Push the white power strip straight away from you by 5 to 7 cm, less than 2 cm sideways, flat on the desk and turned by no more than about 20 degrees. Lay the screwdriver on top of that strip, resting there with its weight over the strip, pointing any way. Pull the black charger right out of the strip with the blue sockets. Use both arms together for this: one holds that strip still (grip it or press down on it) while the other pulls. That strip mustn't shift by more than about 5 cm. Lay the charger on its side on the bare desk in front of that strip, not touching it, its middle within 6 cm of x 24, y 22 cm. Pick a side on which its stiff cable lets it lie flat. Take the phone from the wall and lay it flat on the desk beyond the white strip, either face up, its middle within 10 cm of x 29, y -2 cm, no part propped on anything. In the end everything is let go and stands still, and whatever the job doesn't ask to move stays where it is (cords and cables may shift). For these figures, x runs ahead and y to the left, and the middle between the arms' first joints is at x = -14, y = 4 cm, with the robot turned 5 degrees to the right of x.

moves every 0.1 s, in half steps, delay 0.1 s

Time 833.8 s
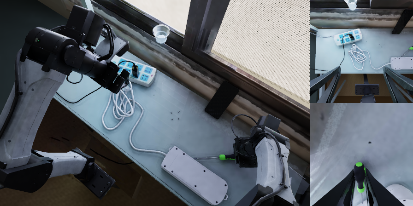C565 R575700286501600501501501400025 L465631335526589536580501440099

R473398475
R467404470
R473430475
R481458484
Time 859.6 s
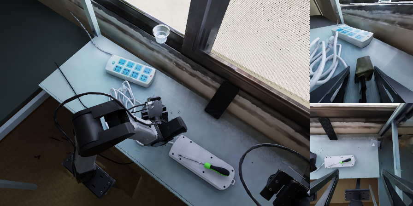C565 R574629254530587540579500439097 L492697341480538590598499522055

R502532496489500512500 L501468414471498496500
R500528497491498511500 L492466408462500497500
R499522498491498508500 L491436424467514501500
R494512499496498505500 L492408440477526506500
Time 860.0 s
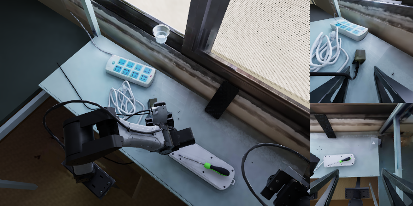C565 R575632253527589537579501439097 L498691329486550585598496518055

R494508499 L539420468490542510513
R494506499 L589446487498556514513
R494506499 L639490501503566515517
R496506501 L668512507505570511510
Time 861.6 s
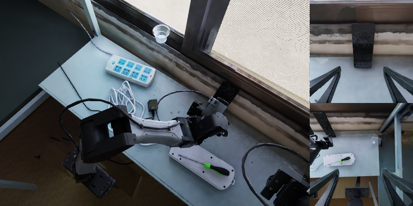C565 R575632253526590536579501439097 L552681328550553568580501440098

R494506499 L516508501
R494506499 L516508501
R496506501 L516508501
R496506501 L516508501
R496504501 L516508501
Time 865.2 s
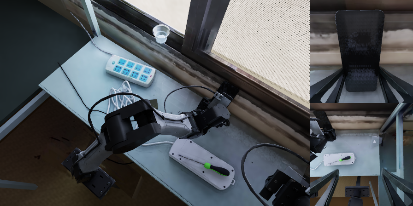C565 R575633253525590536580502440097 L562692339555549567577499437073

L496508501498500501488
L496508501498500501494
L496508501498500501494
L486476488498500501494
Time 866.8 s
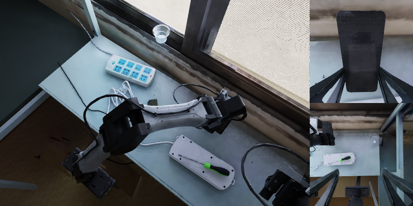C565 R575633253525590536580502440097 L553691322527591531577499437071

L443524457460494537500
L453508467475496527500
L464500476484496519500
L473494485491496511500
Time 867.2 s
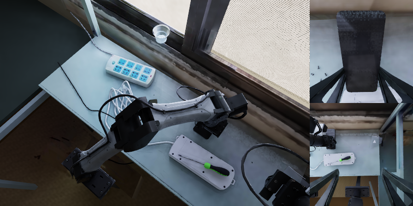C565 R575633253525590536580502440097 L548695318512598514578499438071

L480492492496496508500
L482492495497496507500
L485492496499496506500
L486492498499496506500
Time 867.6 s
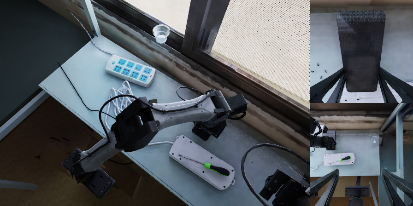C565 R575633253525590536580502440097 L547696316510599511578499438071

L486492498499496506500
L486492498499496506500
L486490498499496506500
L487492499499496506500
L487492499501496504500
L487492499501496504500
L486494498499496506500
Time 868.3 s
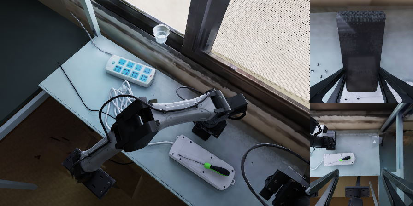C565 R575633253525590536580502440097 L547695316510599511578499438071

L486494498499496506500
L486494498499496506500
L487506499501496504500
L487518499501496504500
L488530501501496504500
L488538501499496506500
L490542502
L491542501
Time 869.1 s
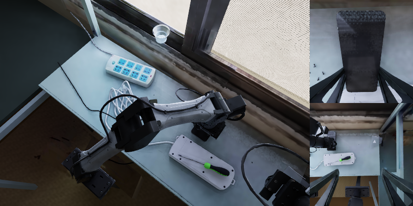C565 R575633253525590536580502440097 L547699316510599511579499438071

L488532501
L490520500
L490510500501498502523
L490506500501498504523
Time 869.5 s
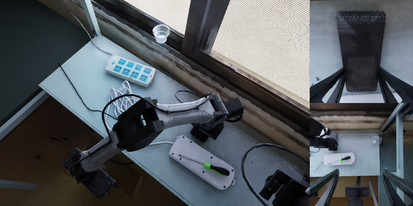C565 R575633253525590536580502440097 L547702317510599511579499438075

L486506498501498504515
L481508497500498507500
L482508498500498507500
L481508497499498508500
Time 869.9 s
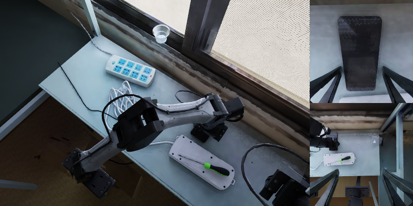C565 R575633253525590536580502440097 L548702317511599511579498438094

L475482493499498508500
L473458489499498508500
L460410489500498507500
L450366488
L414344499506498498500
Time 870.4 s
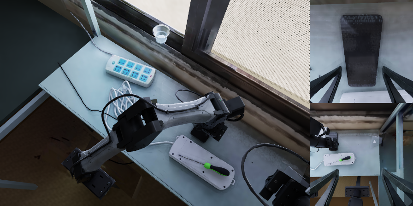C565 R575633253525590536580502440097 L546699316509599511579499438094

L383338511511498495500
L352360522514498495500
L342384532516498499500
L345408533516500501500
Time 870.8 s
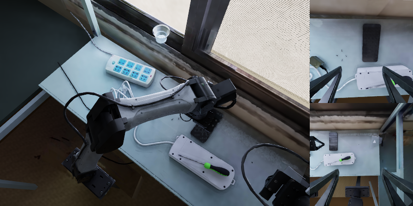C565 R575633253525590536580502440097 L532675319516598515580496441094

L347416529516504501500
L349416527516504501500
L346412524514506500500
L348412523514506500500
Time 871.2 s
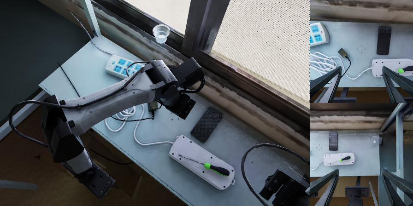C565 R575633253525590536580502440097 L510659326520595523582497443094

L347418519513508501500
L352424511511510502500
L354428507509512503500
L367432502507514503505
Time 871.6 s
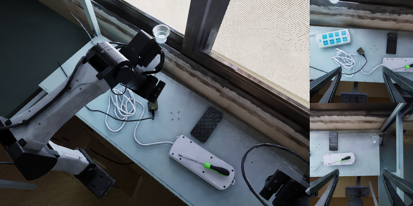C565 R575633253525590536580502440097 L486644334523591534584499445094

L382430499507514500505
L418446491504516499500
L444462483502518499500
L476482476498518501500
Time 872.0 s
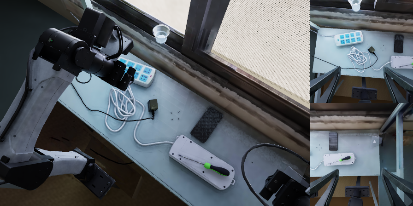C565 R575633253525590536580502440097 L467633338524589539584501446098

L490492475497514500500
L500498476497510500500
L501496480497508500500
L497496482
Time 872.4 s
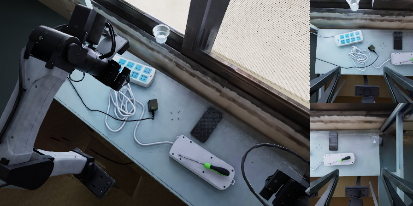C565 R575633253525590536580502440097 L465632337525589537581501442098

L499496484
L499496484
L498496487
L498496487
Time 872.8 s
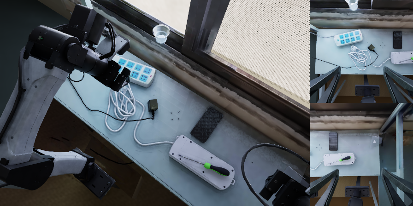C565 R575633253525590536580502440097 L465632337526590536581501441098

L498496487
L498496487
L498496487
L498496487
L498496487
L498496487
L499496488
L499496491
L498496494
L498496494
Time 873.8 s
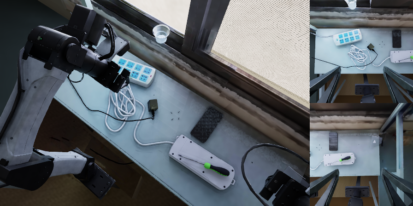C565 R575633253525590536580502440097 L465632336526590535580500440098

L499496496
L499496496
L499496496
L499496496
L499496496
L499498496
L499498498
hold
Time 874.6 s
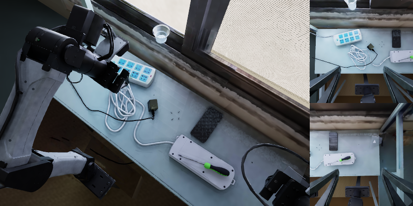C565 R575633253525590536580502440097 L465631335526589536580500440098

hold
hold
hold
hold
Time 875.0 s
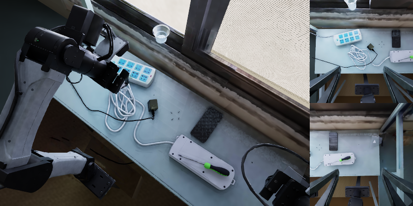C565 R575633253525590536580502440097 L465631335527589536580500440098

hold
hold
hold
hold
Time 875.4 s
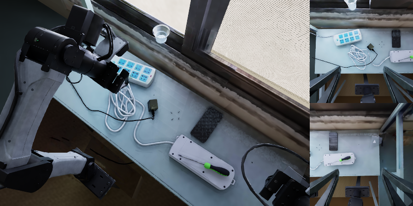C565 R575633253525590536580502440097 L465631335527589536580500440098

hold
hold
hold
hold
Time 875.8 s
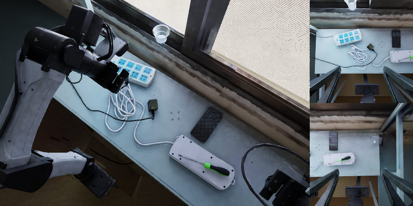C565 R575633253525590536580502440097 L465631335527589536580500440098

done
